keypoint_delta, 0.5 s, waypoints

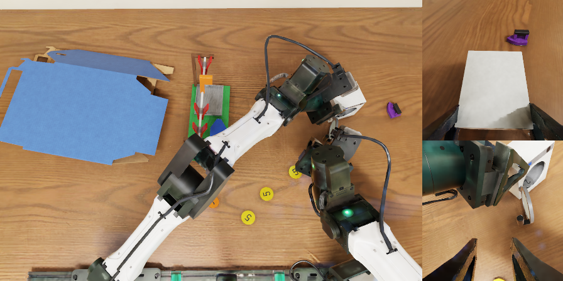R 247 774 252, 11 60 79, 91 25 -32, 32. L 309 804 380, 79 55 26, 32 -2 -95, 60. Camera 883, 0 95 32, 100 0 0

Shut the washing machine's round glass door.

R495511507537498501522497491 L500500500498500506502500494
